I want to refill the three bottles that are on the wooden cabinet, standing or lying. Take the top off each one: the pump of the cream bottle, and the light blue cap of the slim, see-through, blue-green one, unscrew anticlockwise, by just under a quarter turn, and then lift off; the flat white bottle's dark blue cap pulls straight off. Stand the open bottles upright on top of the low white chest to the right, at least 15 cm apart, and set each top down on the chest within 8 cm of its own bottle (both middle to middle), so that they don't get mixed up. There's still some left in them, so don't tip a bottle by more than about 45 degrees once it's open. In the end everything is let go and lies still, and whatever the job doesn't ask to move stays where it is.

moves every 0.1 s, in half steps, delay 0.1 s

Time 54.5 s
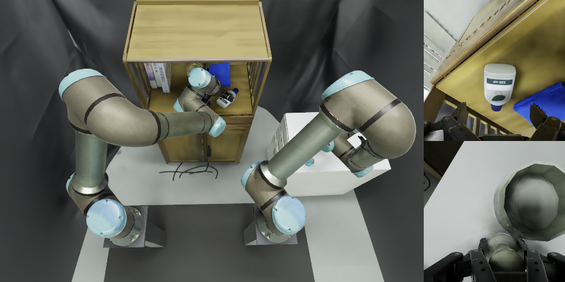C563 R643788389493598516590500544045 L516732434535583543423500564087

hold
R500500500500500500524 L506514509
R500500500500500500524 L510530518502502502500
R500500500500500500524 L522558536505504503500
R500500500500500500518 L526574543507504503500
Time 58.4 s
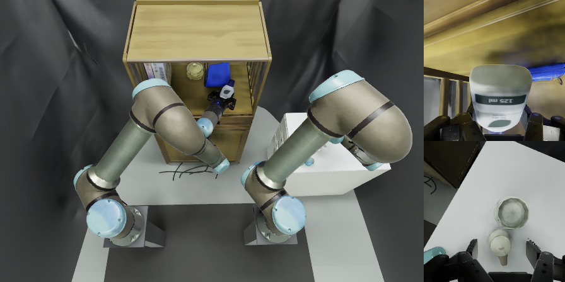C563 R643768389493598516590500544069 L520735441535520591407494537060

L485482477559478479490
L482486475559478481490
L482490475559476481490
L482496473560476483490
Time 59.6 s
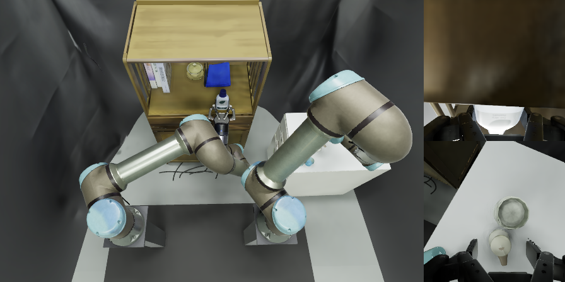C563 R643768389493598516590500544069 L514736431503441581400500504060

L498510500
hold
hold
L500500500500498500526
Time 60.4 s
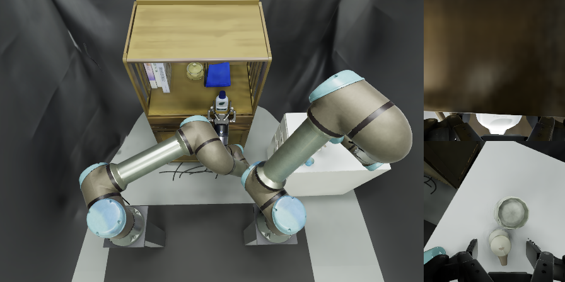C563 R643768389493598516590500544069 L514737430503441581400500504087

L498504502482500502500
L502506500464500502500
L502506500455500502500
L502508500445500500500
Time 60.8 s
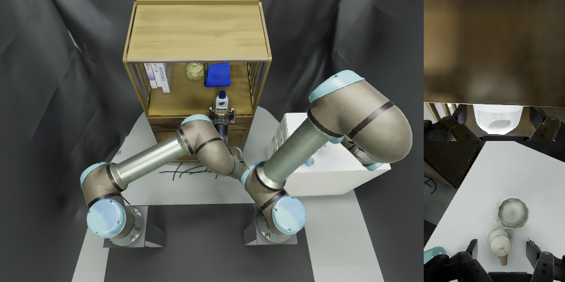C563 R643768389493598516590500544069 L514739431503457590400499503087

L500510502443500500500
L501510504440500499500
L501510504441500501500
L501510504440500499500
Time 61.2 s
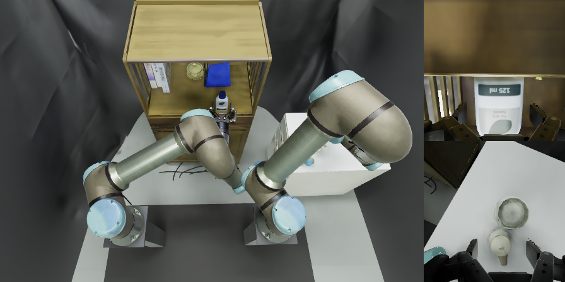C563 R643768389493598516590500544069 L514742431504493600400499504087

L501508504441500501500
L501506506445498500500
L500506508447500500500
L499504506457500499500
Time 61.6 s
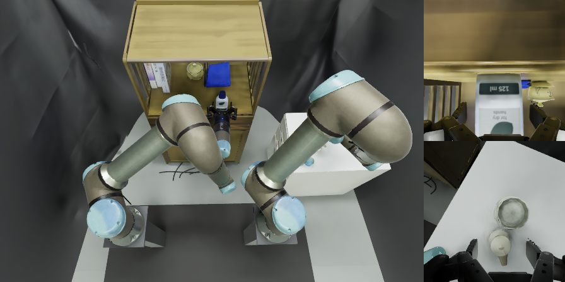C563 R643768389493598516590500544069 L514744432503529596400499503087

L499502504467500499500
L500500502484500500500
L500498500494500499500
hold
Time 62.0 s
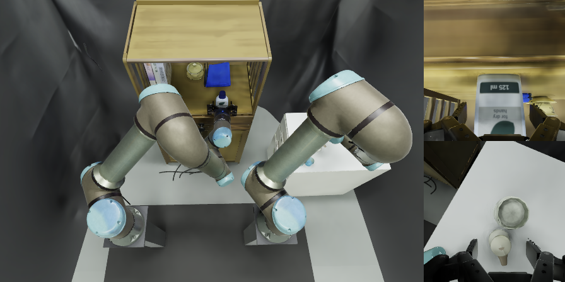C563 R643768389493598516590500544069 L514745433504543590400500504087

hold
hold
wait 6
R496486499497520505489 L500500500500500500460
R491472498495540507489 L498500500500500500460
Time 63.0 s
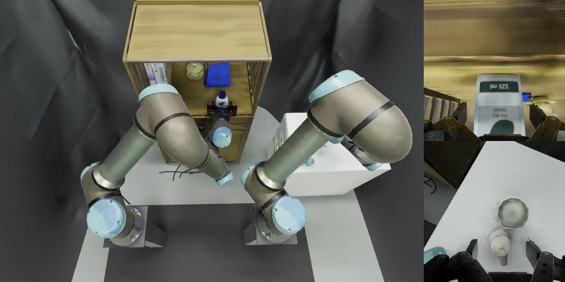C563 R643768389492599515591500542068 L514745433503542590400500504086

R482446502492574510489 L498500500500500500460
R475434508492592512500 L500500500500500500460
R469434527489610515500 L500500502500500500460
R469442544489614517500 L500500502500500500460
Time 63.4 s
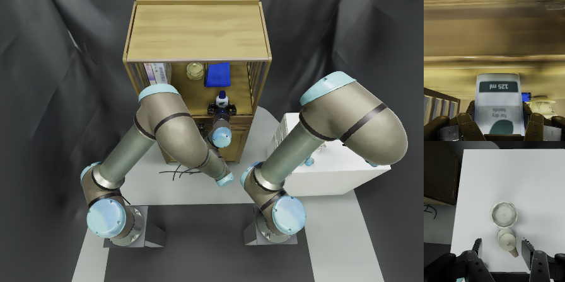C563 R639758390493599514599509490058 L514745433504542590400500504062

R466454567489618517500 L503484497500502500460
R465464573489616517500 L507468492
R463478584489616517500 L528464469500514500490
R461488584488616519500 L548472450500524500490
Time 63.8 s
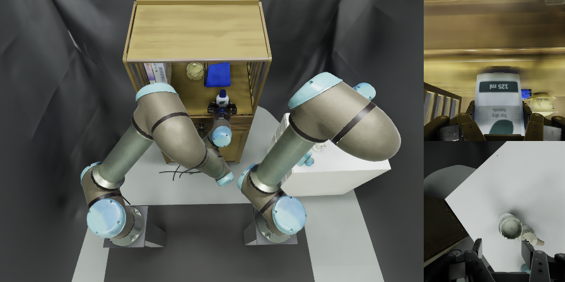C563 R634750403493599513565515425058 L515740431505542590400500506062

R460496589490616519500 L579496421500542500490
R461498591490616519500 L594510407500548500490
R459502593490616519500 L609542408500552500490
R457502594488618519500 L611564418500550500490
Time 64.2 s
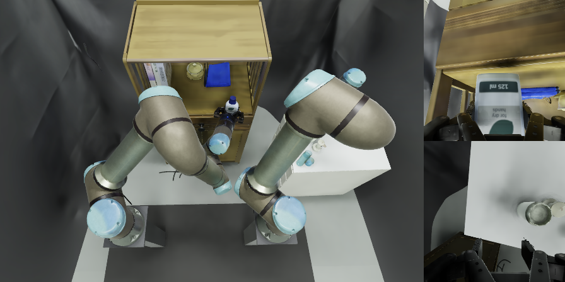C563 R627749419491599513496512401058 L531741416530542585406500533062

R458504589488612519500 L614584440500546500490
R460506587489608517500 L614592450500546502490
R466506569491586514500 L618596470500544502490
R473508553494568512500 L620596477500544500490
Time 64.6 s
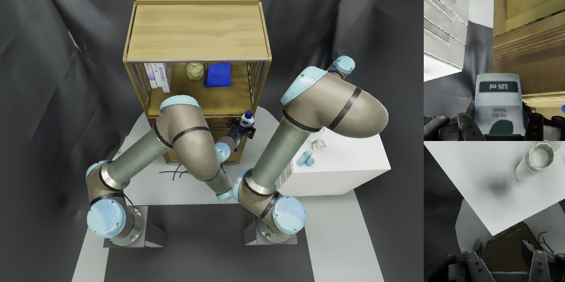C563 R620749435489599513434503425058 L552757406554542573419500559062

R485506526497534507500 L625584501500538498490
R492506512498516502500 L628578514498534498490
R496504501 L631562536500526498490
R498504500 L631552547500520498490
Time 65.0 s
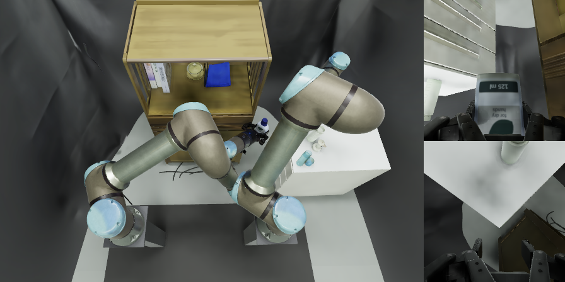C563 R619749438489598514423500436058 L575770408569542559434502575062

R498504498 L625534566502510498490
R498504498 L622526579
R498504498 L617518591
L615516593500498502490
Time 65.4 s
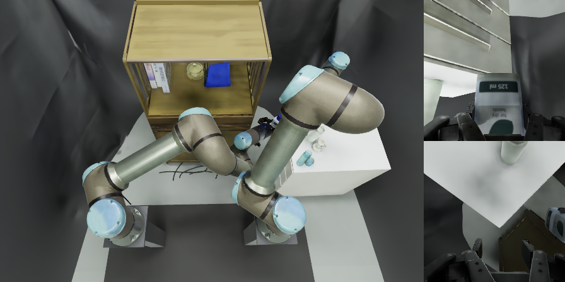C563 R619749438489598513423500436058 L598775422572541556438502578062

L608518591
L605518585501496504490
L585520567
L569514550499496504490
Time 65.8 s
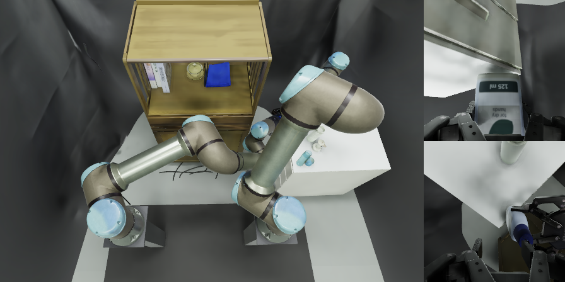C563 R618750438489598513423500436058 L617776437570541558436501577062

L532514526
L513508511
L496508501
L498506500
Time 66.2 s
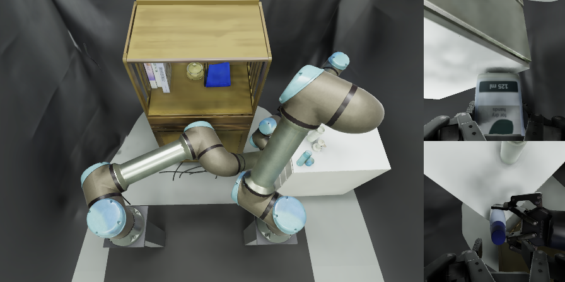C563 R618750438489598513423500436058 L622778440569543558436500577062

L498504500
L498504500
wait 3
R502524502500492500500
R507548503500484500500
R505562503500486500500
R504558501500494500500
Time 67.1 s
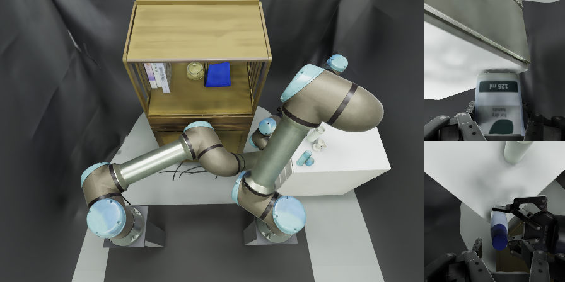C563 R619756438488599512428500431058 L621778440569543558436500576062

R502534500
R502516500
hold
hold
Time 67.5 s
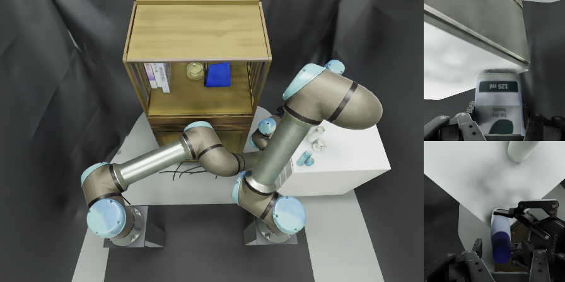C563 R619761438488599512428500431058 L621778440569543558436500576062

R502500500500500500460
R502502500500498500460
R502500500500500500460
R500500500500500500460
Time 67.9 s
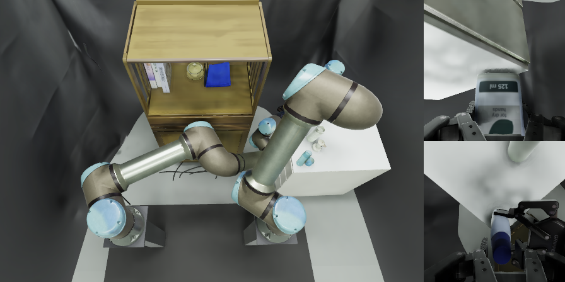C563 R619761438488599512428500430027 L621778440569543558436500576062

R500500500500500500473
R500500500500500500473
R500490500500500500473 L500504500
R500482500 L500506500
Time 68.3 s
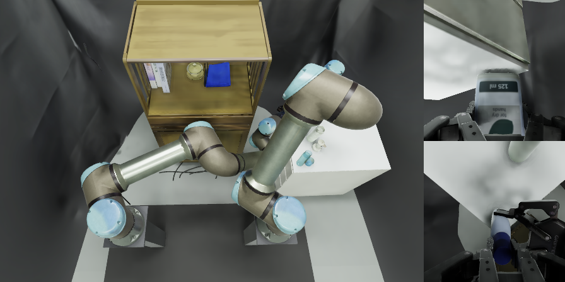C563 R619761438488599512428500431026 L621778440569543558436500576062

R500472500 L500508500
R503466503 L500512500
R503472503 L498516498
R500488502 L500504500
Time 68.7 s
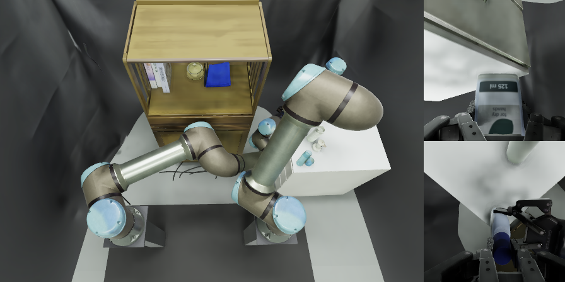C563 R619757438488599512428499431026 L621780440569543558436500576061

R500496502
hold
hold
hold
R518496488500492500490 L500502500500500500527
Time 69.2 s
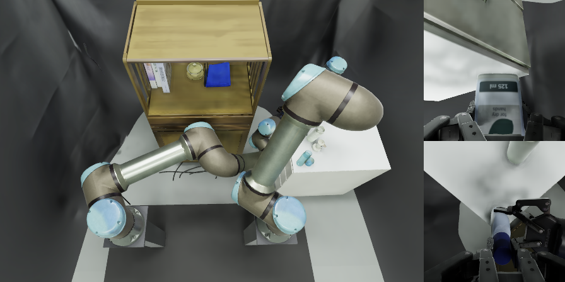C563 R619757438488599512428499431026 L621780440569543558436500576061

R536494476500484500490 L500502500500500500527
R553494464500476500490 L500502500500500500527
R557492463502476500490 L502500500500500500520
R554504465502478500490 L485486487500500500508
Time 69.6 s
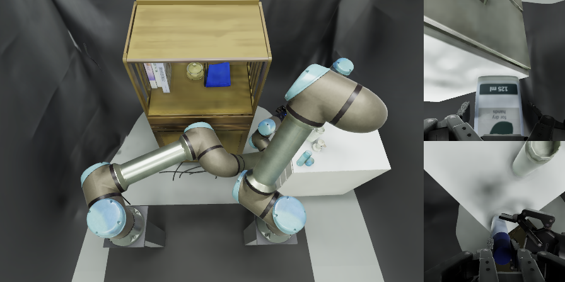C563 R627756433487599510437499423026 L621780440569543558436500576088

R546514469500480500490 L467478472
R523554483500488500490 L442456443500506500500
R507584492498494502490 L432440425500510500500
R494620501 L429428401499526504500
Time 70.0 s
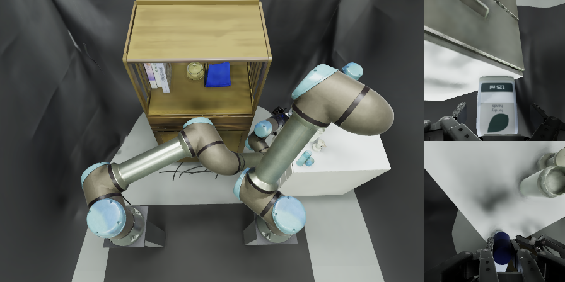C563 R633763429486599510444500417026 L612776432570544556438500578088

R492632502 L434426390497536507500
R494620501 L437424383497544507500
R496596499 L434426386497542507500
R496560499 L427424391499542504500
